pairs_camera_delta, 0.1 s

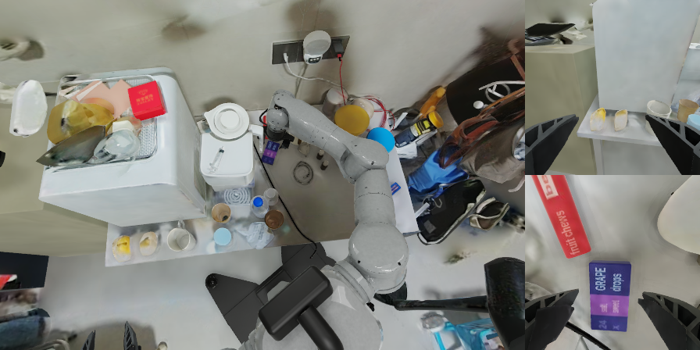R 41 -121 1100, -6 37 93, 94 32 -6, 72. L -386 399 678, -25 -79 57, 97 -23 10, 79. Camera 1033, 0 -35 -94

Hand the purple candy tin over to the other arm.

R: position x=+0 y=+8 z=+18 rotation rx=+0.0 ry=+0.1 rz=+0.0 grip=-4
